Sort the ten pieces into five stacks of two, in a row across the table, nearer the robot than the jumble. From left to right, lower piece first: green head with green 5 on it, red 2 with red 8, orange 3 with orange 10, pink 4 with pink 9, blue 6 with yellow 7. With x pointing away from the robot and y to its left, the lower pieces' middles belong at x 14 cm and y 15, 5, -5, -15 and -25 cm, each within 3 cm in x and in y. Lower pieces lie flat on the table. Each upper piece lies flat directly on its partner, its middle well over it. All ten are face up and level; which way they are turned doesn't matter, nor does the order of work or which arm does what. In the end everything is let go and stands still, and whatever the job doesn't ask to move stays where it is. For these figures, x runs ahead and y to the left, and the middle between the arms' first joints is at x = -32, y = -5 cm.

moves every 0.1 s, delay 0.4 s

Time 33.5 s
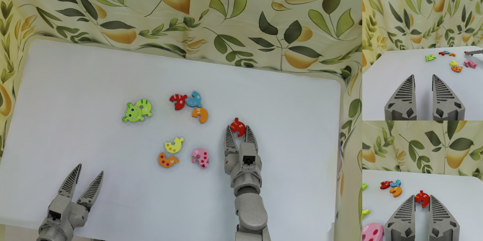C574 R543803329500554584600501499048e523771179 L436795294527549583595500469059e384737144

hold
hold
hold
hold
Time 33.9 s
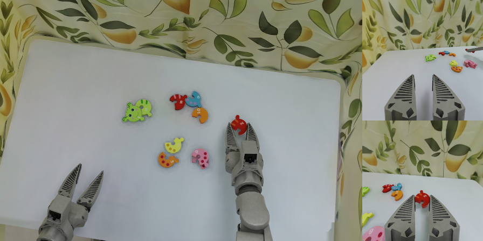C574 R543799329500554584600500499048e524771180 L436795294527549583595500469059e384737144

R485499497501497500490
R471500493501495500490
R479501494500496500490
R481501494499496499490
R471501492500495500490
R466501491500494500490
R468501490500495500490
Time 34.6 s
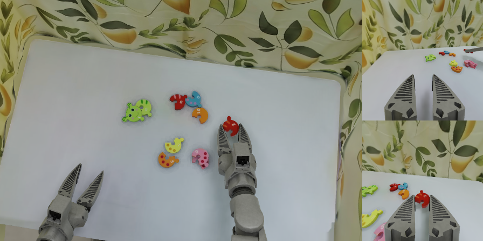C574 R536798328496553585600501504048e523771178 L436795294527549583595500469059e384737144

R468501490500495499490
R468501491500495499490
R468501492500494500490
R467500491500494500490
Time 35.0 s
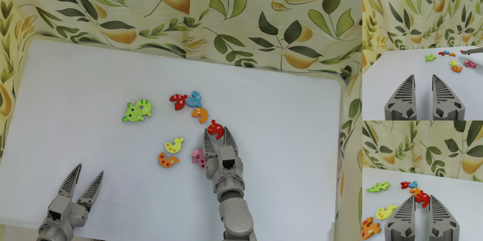C574 R523798325490553584599501512048e523770175 L436795294527549583595500469059e384737144

R467500491500494500490
R468501491500495500490
R468501491500495499490
R468501492500495500490
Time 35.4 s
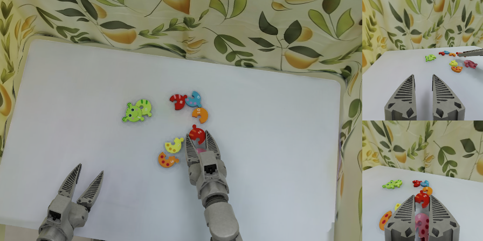C574 R509798321483553583598500520048e523770171 L436795294527549583595500469059e384737144

R468501492500494500490
R467500492500494499490
R468500493500495499490
R469502493500495500490
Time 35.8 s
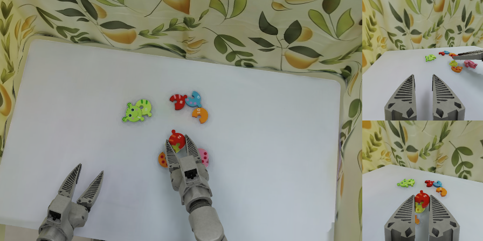C574 R494798317475553581596500529048e523769169 L436795294527549583595500469059e384737144

R468502493500494500490
R468501494501494500490
R473510495501496500490e494498497
R477518496500497499490e494497494
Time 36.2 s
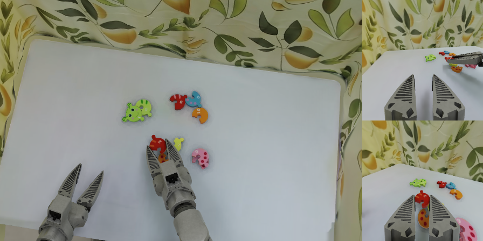C574 R480799314469554578593500537048e522769169 L436795294527549583595500469059e384737144

R483521495
R492518498
R498514499
R500511500
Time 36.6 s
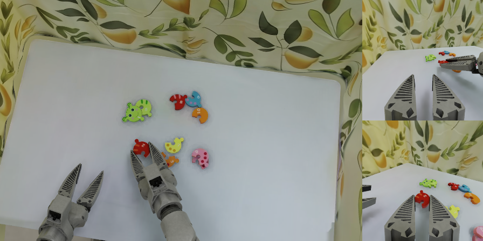C574 R468801311463553576590499544048e522769168 L436795294527549583595500469059e384737144

R501506500500500501514
R501503500500500501514
R500501499500500500512
R499501499
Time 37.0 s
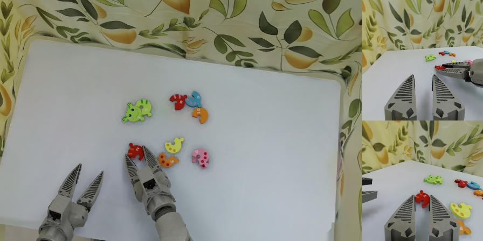C574 R464807310462554575589499545048e521768167 L436795294527549583595500469059e384737144

hold
hold
hold
R500493499
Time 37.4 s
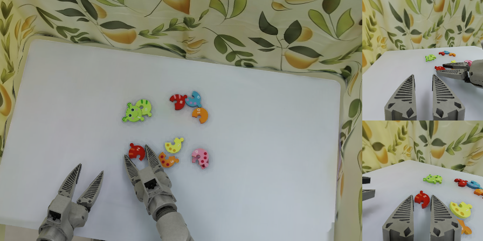C574 R465808311462553576589500545060e521768167 L436795294527549583595500469059e384737144

R500486499
R502475498
R503468497
R501478499
R500491501
R499497501
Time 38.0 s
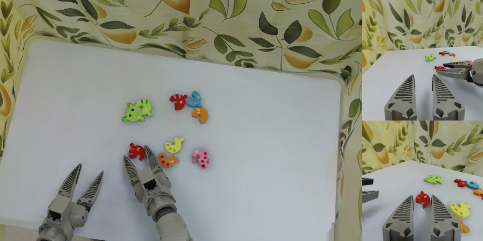C574 R465805309462554575589500545060e521768167 L436795294527549583595500469059e384737144

R499497501
R499498501
R500498501
R499498501
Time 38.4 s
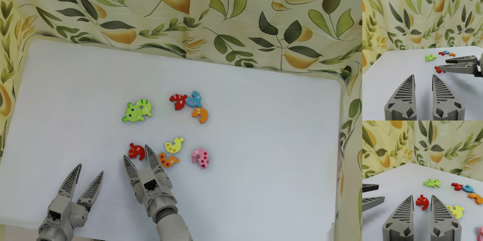C574 R466799309462554575589500545060e521769168 L436795294527549583595500469059e384737144

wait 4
R511500510500496500500
R522500520500492500500
R519501517500494499500
R517501517500494499500
R522502521500492500500
R529500526501491499500
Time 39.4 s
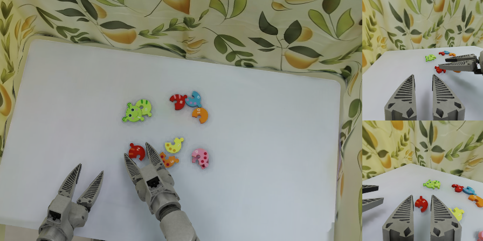C574 R468798311459553574587501549060e523769171 L436795294527549583595500469059e384737144

R517500516500494499500
R517500517500495499500
R522500521500492500500
R530500527501491500500
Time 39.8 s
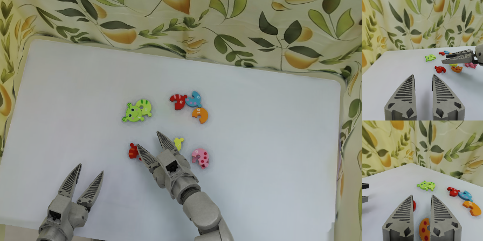C574 R476799319451553569582501557060e533772182 L436795294527549583595500469059e384737144

R519499518501495499500
R519499518501495499500
R522500521500492500500
R531500528500492499500
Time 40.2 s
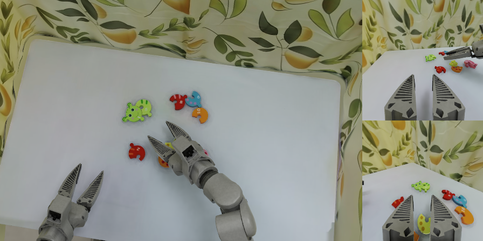C574 R484799326444553563575501566060e543771193 L436795294527549583595500469059e384737144

R520498519500495499500
R521497519501495500500
R523498522501492501500
R528498526501492500505
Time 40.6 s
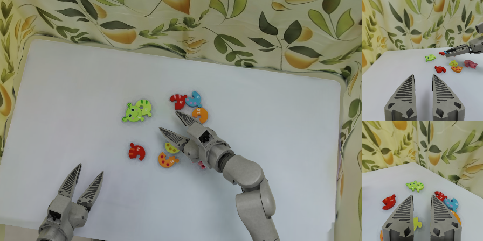C574 R491799333438554557568501573060e552769203 L436795294527549583595500469059e384737144

R519497519501495499500
R516496516500496499500
R514498513500496500500
R515497514501497500500
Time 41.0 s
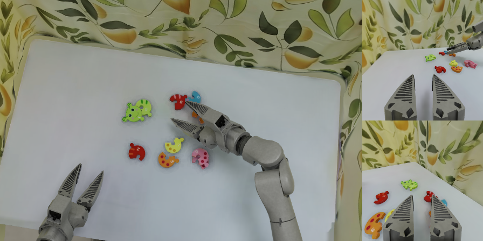C574 R499800341433553551561501580061e558764213 L436795294527549583595500469059e384737144

R511498511500497500500
R510498509500497500500
R509497508
R507498507501498500500
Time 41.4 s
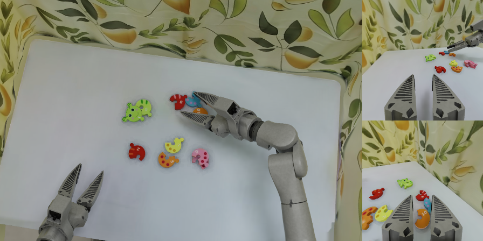C574 R506799347430554547555500583064e561759222 L436795294527549583595500469059e384737144

R505499505
R505498505e508492506
R504499504500499501500e509492506
R510499507
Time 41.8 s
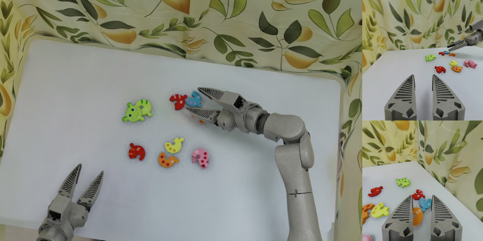C574 R509799350428554544552500585064e561756227 L436795294527549583595500469059e384737144

R508498506500499500500
R503498502
R501498502
hold
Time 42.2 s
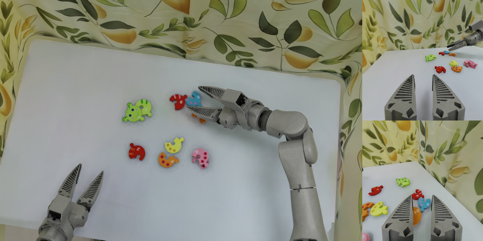C574 R510799351427553543550500586064e563754230 L436795294527549583595500469059e384737144

hold
hold
R495509502
R489518504
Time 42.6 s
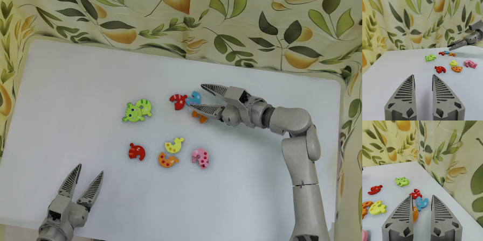C574 R511799352427554542550500587064e563752232 L436795294527549583595500469059e384737144

R491520505
R495518505
R498514504
R499509503
R500504502501501499477e503500499
R501502502501501499477e504500498
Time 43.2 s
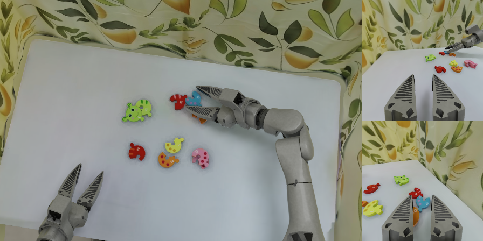C574 R508806353426553541549501587064e560753233 L436795294527549583595500469059e384737144

R503500501500501500490
R503500501500501500492
R503501501500501500492
R502501501500501500492
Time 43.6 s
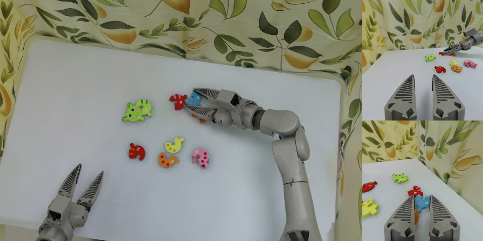C574 R507809353427553542549500587050e559753233 L436795294527549583595500469059e384737144

R501494500
R501486500500500500480
R501476501
R501469500
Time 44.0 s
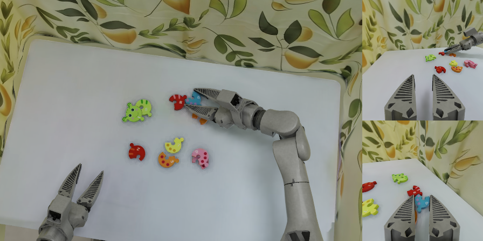C574 R507809354427553542550499587049e560753233 L436795294527549583595500469059e384737144

R501478500
R501492500
hold
hold
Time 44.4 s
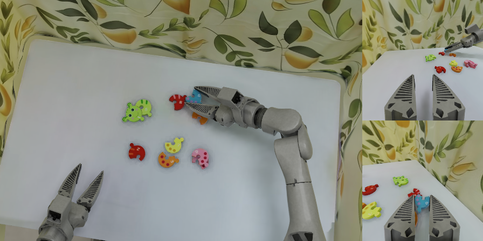C574 R507802354427554542550500587049e561753233 L436795294527549583595500469059e384737144

R499498500
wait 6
R508500489500507500490
R515500477500514500490
R519511464498517499490
R518514460497518500490
R509514472498510500490
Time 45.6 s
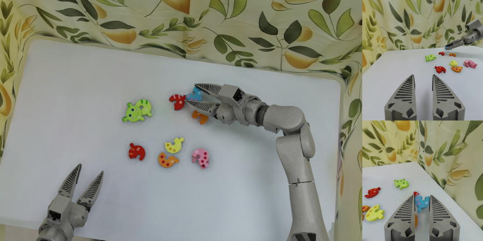C574 R508797354428553544552499586049e563753230 L436795294527549583595500469059e384737144

R508514472498510500490
R517506472499516499490
R507509475498510500490
R506510473498510501490
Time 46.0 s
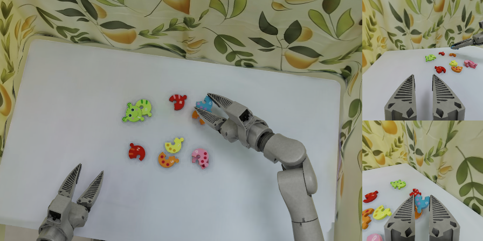C574 R515796344439552559569499572049e567761210 L436795294527549583595500469059e384737144

R517504472499516500490
R507507476498511501490
R506507475499511501490
R516503472500516500490
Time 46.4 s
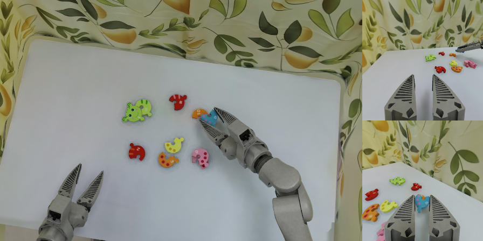C574 R521797336450553568580499559049e564765196 L436795294527549583595500469059e384737144

R509506477499511500490
R510506477499511501490
R519503473499516500490
R512505478499512500490
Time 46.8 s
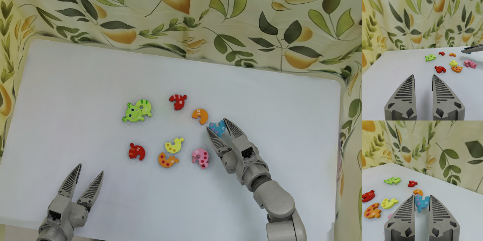C574 R526797327464553577590499543049e557768182 L436795294527549583595500469059e384737144

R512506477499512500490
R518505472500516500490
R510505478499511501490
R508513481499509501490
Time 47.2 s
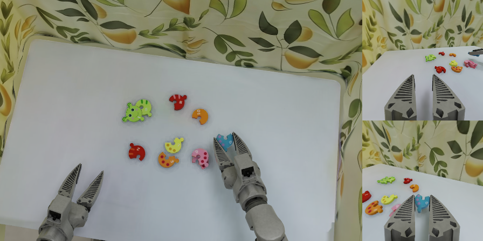C574 R532797318478553582596500526049e547769169 L436795294527549583595500469059e384737144

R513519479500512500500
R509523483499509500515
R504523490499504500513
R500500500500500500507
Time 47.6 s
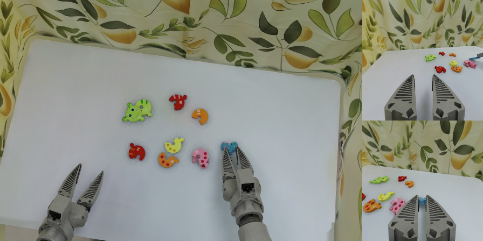C574 R537799310491553584599500510025e537767158 L436795294527549583595500469059e384737144

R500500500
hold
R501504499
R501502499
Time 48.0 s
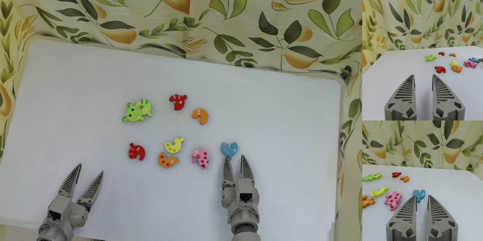C574 R539805306499553585600500501038e531764151 L436795294527549583595500469059e384737144

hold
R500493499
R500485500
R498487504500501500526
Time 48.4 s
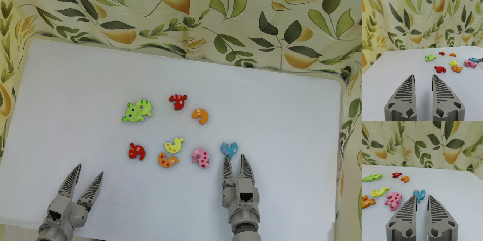C574 R539805306498553585600500502039e531764152 L436795294527549583595500469059e384737144

R496493508500502500526
R495496508500501500514
R498496507
R499497506
R499498505
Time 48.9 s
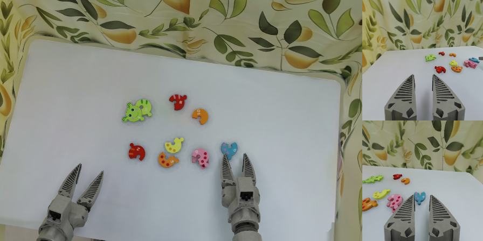C574 R539801307499554584600500501056e531765153 L436795294527549583595500469059e384737144

R499499505500502499500
R499499504
R499499504
R500499503
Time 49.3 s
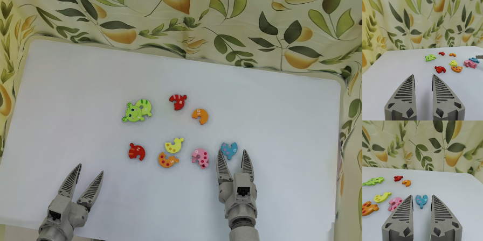C574 R537800309499553585600501501063e530766156 L436795294527549583595500469059e384737144

R501500501
hold
hold
hold
